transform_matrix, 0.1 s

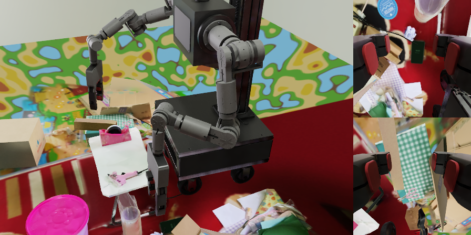R 593 -554 272, 6 -4 -100, -43 -90 0, 105. L 408 396 270, 6 0 -100, -1 -100 0, 106. Base. Camera 605 1398 1435, -23 -79 -56, -96 28 0
right matrix: 0.902 -0.427 0.063 0.593 -0.426 -0.904 -0.035 -0.554 0.072 0.005 -0.997 0.272; gripper: 0.105
left matrix: 0.998 -0.010 0.059 0.408 -0.010 -1.000 -0.003 0.396 0.059 0.003 -0.998 0.270; gripper: 0.106
base: 0.000 0.000 0.000

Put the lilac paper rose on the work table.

right matrix: 0.901 -0.429 0.063 0.593 -0.427 -0.903 -0.036 -0.554 0.073 0.006 -0.997 0.272
left matrix: 0.998 -0.010 0.060 0.408 -0.010 -1.000 -0.004 0.396 0.060 0.003 -0.998 0.270
base: 0.006 -0.004 -0.013
